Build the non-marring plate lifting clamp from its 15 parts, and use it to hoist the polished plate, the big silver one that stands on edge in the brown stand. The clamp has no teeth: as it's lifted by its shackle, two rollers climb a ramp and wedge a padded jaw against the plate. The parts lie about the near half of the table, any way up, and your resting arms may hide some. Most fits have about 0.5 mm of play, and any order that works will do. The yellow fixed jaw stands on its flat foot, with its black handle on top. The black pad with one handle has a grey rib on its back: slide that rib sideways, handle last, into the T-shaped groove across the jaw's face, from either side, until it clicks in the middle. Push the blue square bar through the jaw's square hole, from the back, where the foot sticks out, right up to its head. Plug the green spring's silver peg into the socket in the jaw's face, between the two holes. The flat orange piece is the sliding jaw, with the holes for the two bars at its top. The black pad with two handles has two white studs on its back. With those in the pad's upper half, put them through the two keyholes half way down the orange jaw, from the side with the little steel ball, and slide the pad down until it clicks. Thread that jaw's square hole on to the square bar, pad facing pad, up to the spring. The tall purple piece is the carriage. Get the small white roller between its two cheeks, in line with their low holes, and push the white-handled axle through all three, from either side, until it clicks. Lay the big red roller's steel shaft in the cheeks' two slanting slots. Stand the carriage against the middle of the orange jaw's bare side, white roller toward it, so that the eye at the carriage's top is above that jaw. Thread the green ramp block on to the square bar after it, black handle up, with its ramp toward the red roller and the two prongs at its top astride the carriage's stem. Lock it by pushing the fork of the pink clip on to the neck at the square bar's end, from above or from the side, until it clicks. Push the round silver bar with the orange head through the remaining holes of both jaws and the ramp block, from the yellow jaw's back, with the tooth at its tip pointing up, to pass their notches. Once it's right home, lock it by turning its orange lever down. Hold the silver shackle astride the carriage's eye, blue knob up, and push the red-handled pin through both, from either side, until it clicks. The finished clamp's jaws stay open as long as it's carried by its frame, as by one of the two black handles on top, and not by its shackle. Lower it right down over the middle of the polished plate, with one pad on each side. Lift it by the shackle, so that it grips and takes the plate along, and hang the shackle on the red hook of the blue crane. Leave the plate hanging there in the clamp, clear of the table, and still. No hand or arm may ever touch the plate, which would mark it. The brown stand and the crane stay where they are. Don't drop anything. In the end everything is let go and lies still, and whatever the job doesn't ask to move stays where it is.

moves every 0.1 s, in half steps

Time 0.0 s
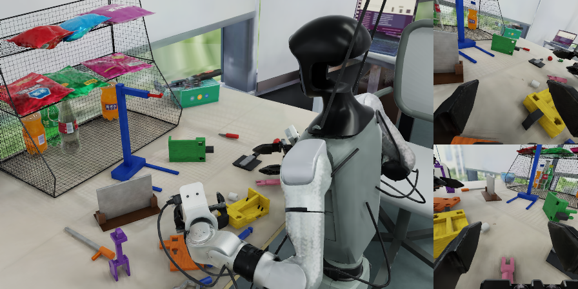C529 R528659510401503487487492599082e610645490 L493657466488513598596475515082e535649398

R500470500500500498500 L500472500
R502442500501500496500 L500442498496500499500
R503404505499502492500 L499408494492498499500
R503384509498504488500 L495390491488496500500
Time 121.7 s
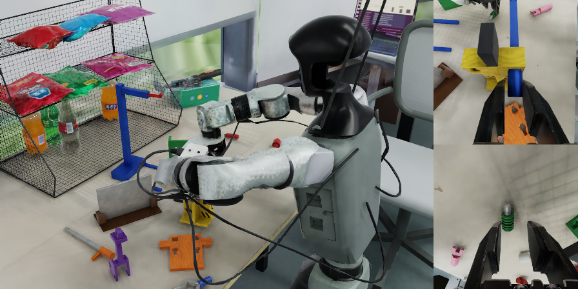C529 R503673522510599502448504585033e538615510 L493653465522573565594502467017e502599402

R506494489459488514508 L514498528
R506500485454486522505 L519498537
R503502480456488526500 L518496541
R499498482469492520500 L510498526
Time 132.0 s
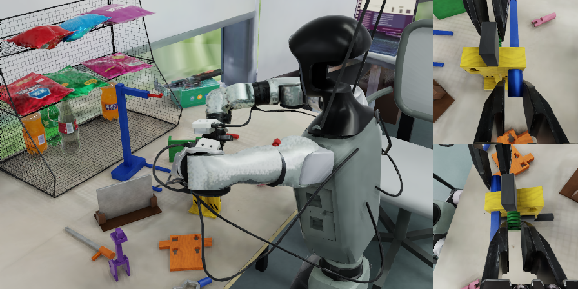C529 R500654491490571430409522535015e550614523 L499655475520573566595503468017e498600408

R499502492e498490500
R499502496e500490500
R501502496
hold
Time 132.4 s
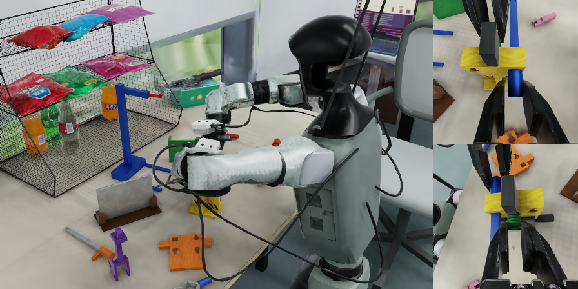C529 R500654491490571430409522535015e549613523 L499655475520573566595503468017e498600408

hold
hold
R500502498
R502500500
R502500502
R502500502
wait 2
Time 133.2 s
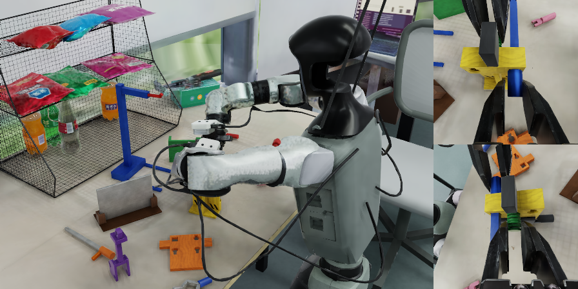C529 R500654491490571430409521535015e549613523 L499655475520573566595503468017e498600408

R501500504
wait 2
R501500504
R503500507
R501500504500502500508
R501502504
hold
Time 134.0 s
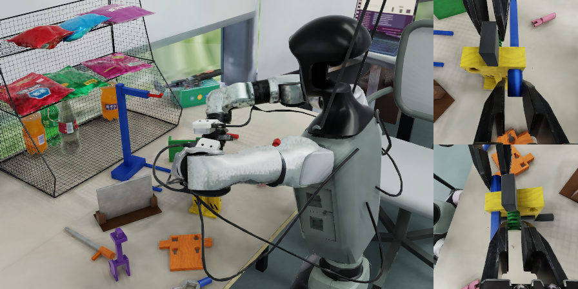C529 R500654491490571430409521535015e550613523 L499655475520573566595503468017e498600408

hold
hold
R502500502502500500514
hold
R500500500502500500495
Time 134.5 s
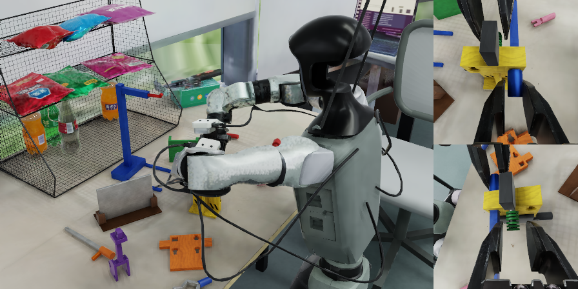C529 R500654492489571431409521536025e550613523 L499655475520573566595503468017e498600408

R500500498500498500488
R500500498500500500493
hold
hold
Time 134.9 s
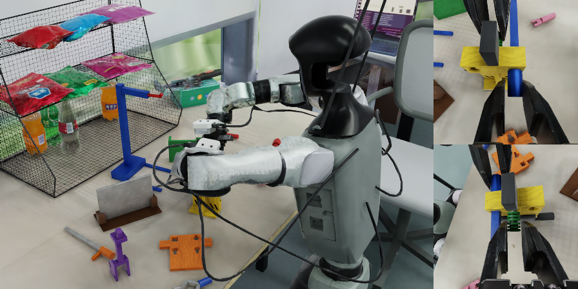C529 R500654491490571431409521536016e550613523 L499655475520573566595503468017e498600408

hold
R498500502500500500505
R498500502500500500505
hold
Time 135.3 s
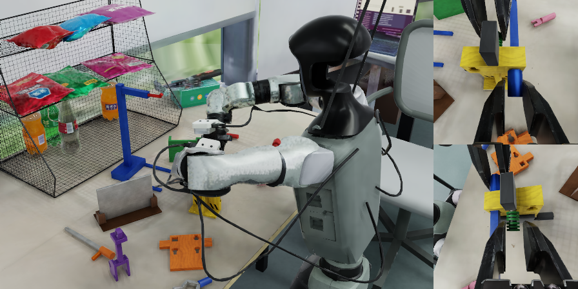C529 R500654492489571431409521536021e550613523 L499655475520573566595503468017e498600408

hold
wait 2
R502496502
R501492504
R502486512
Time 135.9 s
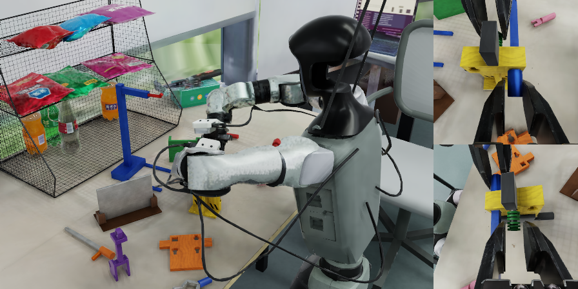C529 R500654492490571430409522535021e550613523 L499655475520573566595503468017e498600408

R501480518
R502470529
R503464537
R504462543
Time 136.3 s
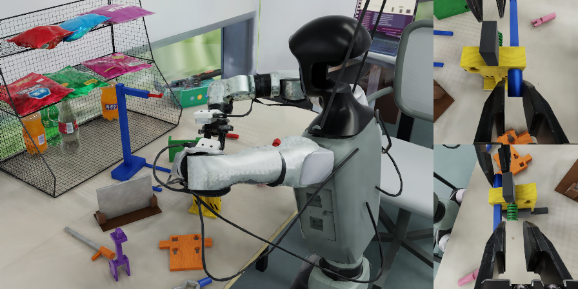C529 R501649497490571430409522535021e551611524 L499655475520573566595503468017e498600408

R507462546
R505476531
R502488516
R499496504
